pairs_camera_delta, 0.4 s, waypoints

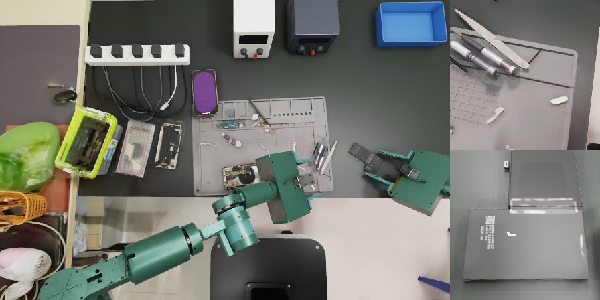R 444 44 782, -57 -30 76, 56 -82 10, 71. L 223 71 696, 75 -10 66, 25 96 -14, 80. Camera 814, -3 -13 -99

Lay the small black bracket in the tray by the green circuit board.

R: position x=+1 y=+5 z=+0 rotation rx=+0.1 ry=+0.3 rz=+0.0 grip=+1 | L: position x=+0 y=+0 z=+0 rotation rx=-0.1 ry=-0.5 rz=+0.0
